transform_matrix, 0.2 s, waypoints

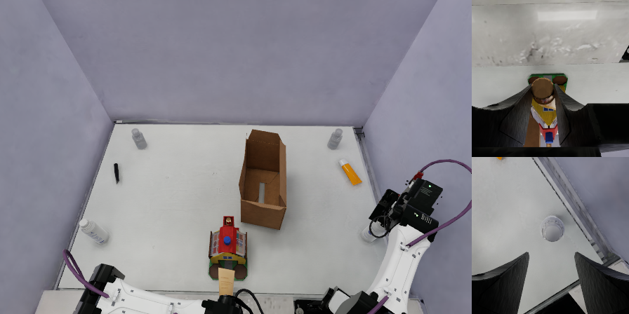R 229 -472 185, 46 -33 -82, -59 -81 0, 60. L -38 1 158, -9 3 -100, 2 100 3, 29. Camera -86 -35 980, 56 2 -83, 2 -100 -1
right matrix: 0.667 -0.586 0.460 0.229 -0.482 -0.810 -0.333 -0.472 0.568 0.001 -0.823 0.185; gripper: 0.060
left matrix: -0.996 0.020 -0.089 -0.038 0.018 0.999 0.028 0.001 0.090 0.026 -0.996 0.158; gripper: 0.029

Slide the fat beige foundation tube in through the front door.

right matrix: 0.667 -0.586 0.461 0.229 -0.481 -0.811 -0.334 -0.472 0.569 0.001 -0.822 0.185
left matrix: -1.000 0.009 -0.025 -0.039 0.008 0.999 0.044 0.007 0.026 0.043 -0.999 0.144; gripper: 0.000
